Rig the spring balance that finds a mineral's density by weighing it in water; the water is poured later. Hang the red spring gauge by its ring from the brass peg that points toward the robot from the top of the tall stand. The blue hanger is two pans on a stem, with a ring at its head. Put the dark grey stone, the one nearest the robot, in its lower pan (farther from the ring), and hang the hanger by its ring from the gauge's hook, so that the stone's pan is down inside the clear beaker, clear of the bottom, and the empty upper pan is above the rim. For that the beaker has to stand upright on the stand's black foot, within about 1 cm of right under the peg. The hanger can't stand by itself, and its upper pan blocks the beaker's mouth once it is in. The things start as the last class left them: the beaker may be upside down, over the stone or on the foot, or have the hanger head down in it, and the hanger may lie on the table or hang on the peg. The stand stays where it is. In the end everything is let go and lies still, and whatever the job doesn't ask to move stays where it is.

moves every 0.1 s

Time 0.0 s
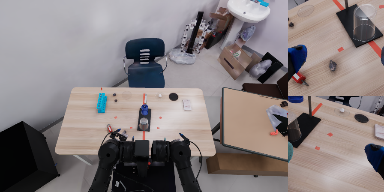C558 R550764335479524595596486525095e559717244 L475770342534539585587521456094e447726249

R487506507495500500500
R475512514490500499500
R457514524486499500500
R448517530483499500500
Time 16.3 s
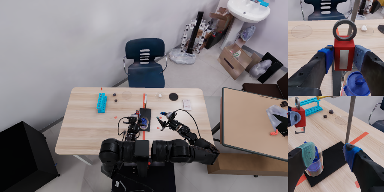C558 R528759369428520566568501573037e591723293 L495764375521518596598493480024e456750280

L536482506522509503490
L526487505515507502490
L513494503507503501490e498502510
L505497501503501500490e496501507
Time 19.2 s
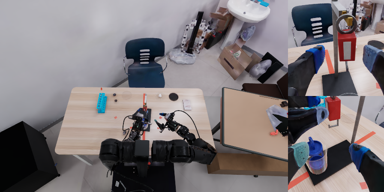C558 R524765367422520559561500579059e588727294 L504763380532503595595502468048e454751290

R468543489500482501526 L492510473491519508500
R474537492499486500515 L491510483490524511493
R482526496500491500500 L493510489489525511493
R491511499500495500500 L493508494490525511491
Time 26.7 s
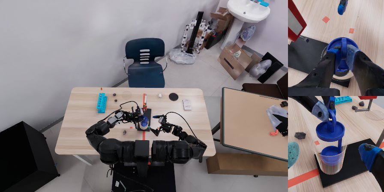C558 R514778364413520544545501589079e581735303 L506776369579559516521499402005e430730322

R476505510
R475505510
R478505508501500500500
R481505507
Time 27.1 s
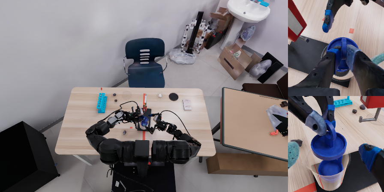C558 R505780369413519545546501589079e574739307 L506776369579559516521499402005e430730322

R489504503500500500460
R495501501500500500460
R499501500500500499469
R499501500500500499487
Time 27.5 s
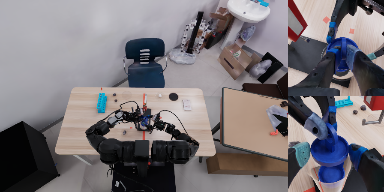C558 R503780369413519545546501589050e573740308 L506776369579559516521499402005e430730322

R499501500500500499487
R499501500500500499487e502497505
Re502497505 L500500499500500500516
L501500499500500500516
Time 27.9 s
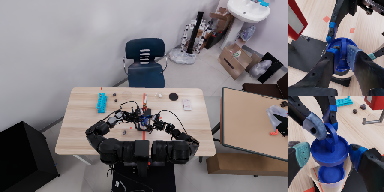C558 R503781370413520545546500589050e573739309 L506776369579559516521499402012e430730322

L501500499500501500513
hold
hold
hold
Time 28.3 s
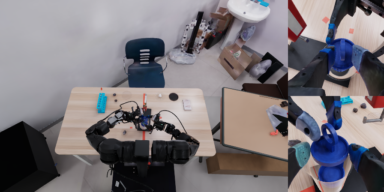C558 R503781369413520545546500589050e573739309 L506776369579559516520499402020e430730322

hold
hold
hold
L489491498
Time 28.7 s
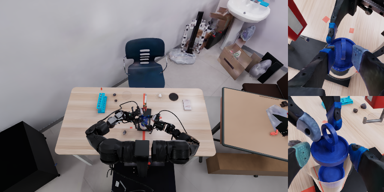C558 R503781369413520545546500589050e573739309 L505776369579559516520499402020e429729321

L478482495
L467485491501494499505
L464493487503489498505
R499489500500502500490 L464517478503480496515
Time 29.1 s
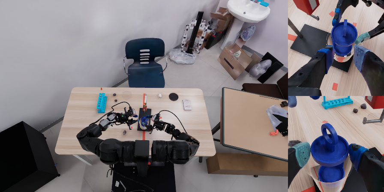C558 R503780370413520545546500589050e574739309 L493772367578555528533501405026e421724313

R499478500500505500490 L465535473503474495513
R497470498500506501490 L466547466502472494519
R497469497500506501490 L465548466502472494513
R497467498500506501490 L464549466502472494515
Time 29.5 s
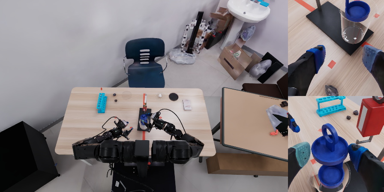C558 R502769370417520552554500584045e578736305 L478786359565544561567503426049e418726300

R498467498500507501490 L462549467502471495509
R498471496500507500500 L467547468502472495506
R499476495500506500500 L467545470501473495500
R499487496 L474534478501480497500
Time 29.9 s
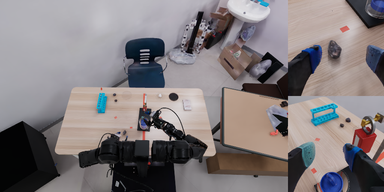C558 R502759369422519560561499579037e581734303 L467801350545537581588498452056e423734291

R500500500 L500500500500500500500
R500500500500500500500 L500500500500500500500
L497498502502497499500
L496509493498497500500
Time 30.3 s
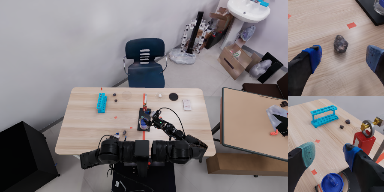C558 R502757369422519560561499579037e581734302 L464803349540536585591498458056e425736290

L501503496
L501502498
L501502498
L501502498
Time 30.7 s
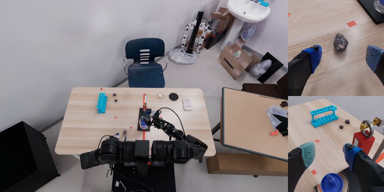C558 R502757369422519560561499579037e581734302 L464804349540536585591498458056e425736290

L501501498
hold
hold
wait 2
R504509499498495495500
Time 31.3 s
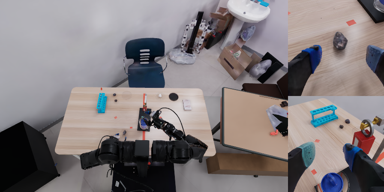C558 R502758369422520559560500580037e582734303 L464804348540536584591498458056e425736290

R508517498495490491500
R514525500494486486500
R516528499493484483500
R517530499493483482500
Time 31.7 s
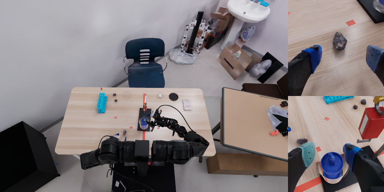C558 R506768367417540539542498591037e583731307 L464804348540536584591498458056e425736290

R517528500493483483500
R513522501495488487500
R508515501496491491500
R503507500498495496500
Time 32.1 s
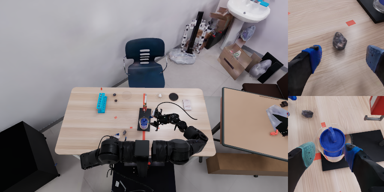C558 R511776366420556522527500596037e582729312 L464804348540536584591498458056e425736290

R501502502e500495507
Re501495505
hold
R502499502
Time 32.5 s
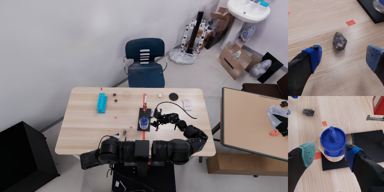C558 R511776366420556521525500597037e582728314 L464804348540536584591498458056e425736290

R501499502
R501499502
hold
hold
hold
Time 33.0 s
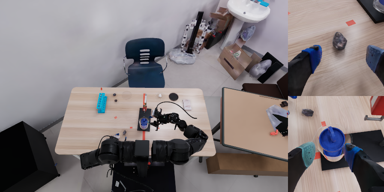C558 R511776366420556521525500597037e582728314 L464804348540536584591498458056e425736290

hold
R493505501500499500500 L499508502502497501500
R486510503 L499516504503494502500
R480513503499498500500 L503516513502495501500
R479513503499497500500 L505511523
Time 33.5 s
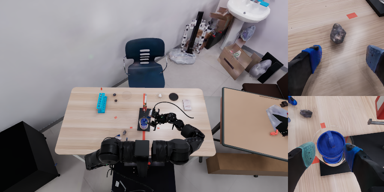C558 R507780368420556520525501597037e578731316 L466809349536536586593499462056e430741290

R482512503 L505506527
R484510503 L505505522
R491506501500498499463e493500508 L502502513501499501460
R495502500500499499463e498497506 L500500506501500501460
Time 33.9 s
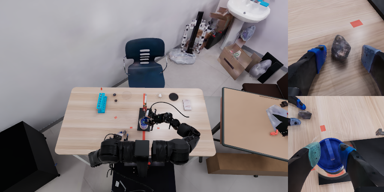C558 R502783369420557518523501597014e574732320 L467811355535535587593499463034e434744293

R498499500500500500477 L500499503500500500467
R498499499500499501495 L500499503501500500486
R498499499500499500495 L499499503501500501486
R498499499500499500495 L499499503501500501486
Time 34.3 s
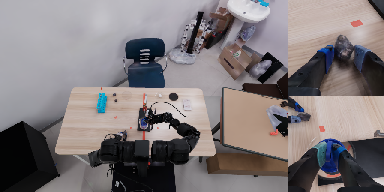C558 R502783369420557519523501597005e574732320 L467811356535535587593500463024e433743293

R498496500500501500495 L500486502
R499492501500503500495 L500473502
R498489500500504501495 L500468500
R499490500500503501495 L501473498
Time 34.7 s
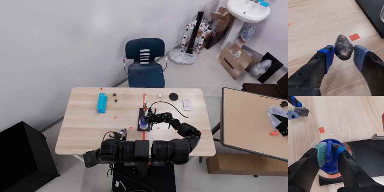C558 R502781369421558521526501597005e575731320 L468802357535535587593501462024e428739292

R499493500 L501485498
R500498499 L500494499
L499500498
L499501498
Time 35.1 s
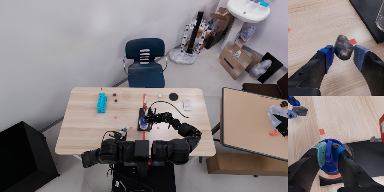C558 R501780369421557521526501596005e576731319 L468800357536534587593500462024e426737292

L498501498
L499501498
hold
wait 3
R500490500 L508491501501503499490
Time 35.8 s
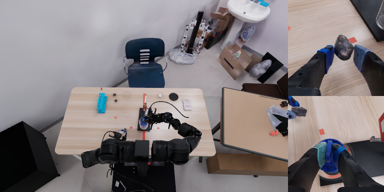C558 R501780369421557521527501596005e576731319 L468800356535535587593500462024e426737292

R500481500500500499495 L517483502501507499490
R499474501 L524477503502510498490
R498471503502499499495 L527474504503511498490
R499471503 L528475504503511498490
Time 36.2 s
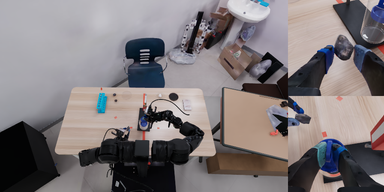C558 R502772368422559521527502596005e578729319 L475793357544533583589499454024e423734293

R499472502502499499495 L528475504503511498490
R500472502 L527474504503511498490
R499472501502499500495 L526474504503511498490
R499474501 L527474503503511497490
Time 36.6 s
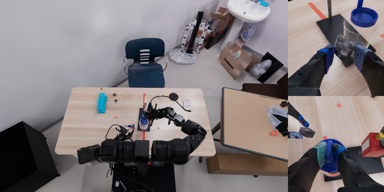C558 R501761368422559521526501596005e580725320 L485783358557529577580499440024e421732296

R499476500 L527474503503511498490
R499485501 L525477503503510498490
R500493502 L522479503503508498490
L513488501502505499490
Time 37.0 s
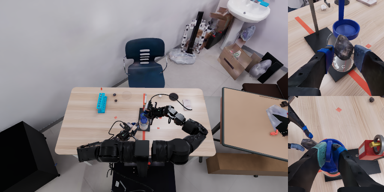C558 R501757368422559521526500597005e581723321 L493775359566526571573499432024e421731298

L507493500501503499490
L503498499
L502498500
L502499500
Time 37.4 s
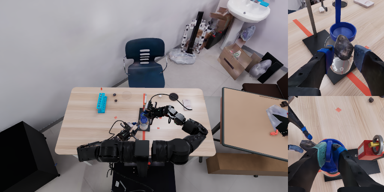C558 R501756368422559521526500597005e581723321 L494774358567525570573499431024e421731299

L502499500
hold
hold
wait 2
L507500507
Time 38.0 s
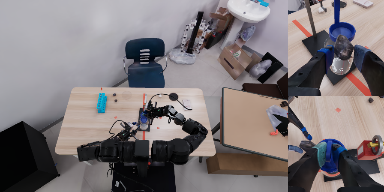C558 R501756368422559521526500597005e581723321 L494774358567525570572499431024e421731299

L513500514
L517499519
L517499520
L515501519
